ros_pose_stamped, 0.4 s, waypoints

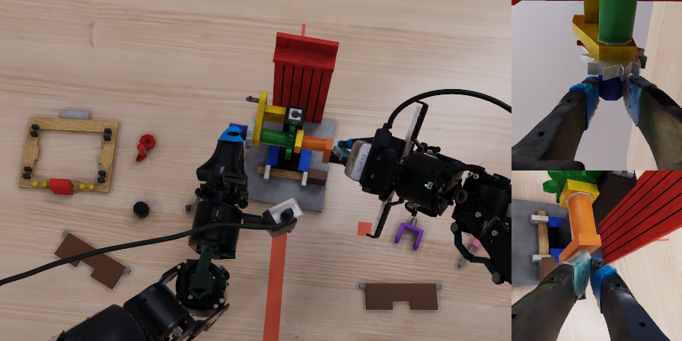R 359 -72 122, 45 73 -51, 87 -24 43, 0. L 365 65 122, 100 -9 -1, -1 0 -100, 18. Camera 45 9 909, 33 3 -94, 9 -100 0
right_pose: {position: {x: 0.3591, y: -0.0716, z: 0.1221}, orientation: {x: -0.624, y: -0.605, z: -0.480, w: 0.119}}
right_gripper: {position: 0.0000}
left_pose: {position: {x: 0.3648, y: 0.0647, z: 0.1218}, orientation: {x: -0.482, y: 0.524, z: -0.519, w: 0.473}}
left_gripper: {position: 0.0177}

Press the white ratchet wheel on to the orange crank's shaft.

right_pose: {position: {x: 0.3592, y: -0.0716, z: 0.1221}, orientation: {x: -0.623, y: -0.605, z: -0.480, w: 0.119}}
left_pose: {position: {x: 0.3650, y: 0.0653, z: 0.1217}, orientation: {x: -0.481, y: 0.525, z: -0.519, w: 0.473}}
left_gripper: {position: 0.0304}
